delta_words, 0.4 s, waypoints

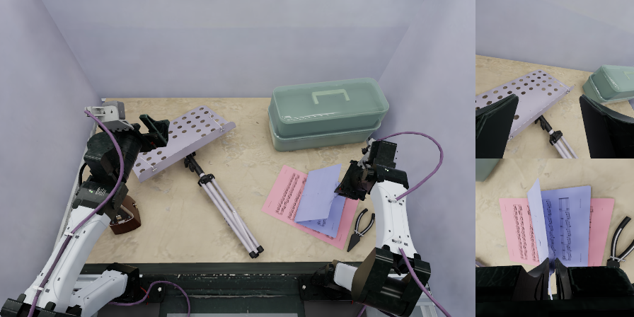R 320 837 382, -10 89 45, 86 31 -41, 9. L -235 626 479, 15 8 99, 94 -33 -11, 88. Camera 977, 0 86 51, 100 0 0

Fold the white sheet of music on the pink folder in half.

R right 45 down 54 near 11 tipaway 5 ccw 5 tipleft 5 close 2 L right 0
